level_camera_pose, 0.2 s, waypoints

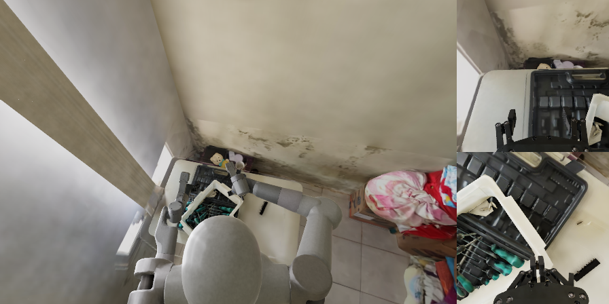R 27 1128 388, -7 98 21, 93 -1 36, 4. L -219 1129 450, 12 56 82, 99 2 -16, 70. Camera 1269, -1 87 49, 100 1 0
R507782347493598521593499536004 L445782362512556582599502484070

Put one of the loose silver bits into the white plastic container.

R493787348494597525597500524000
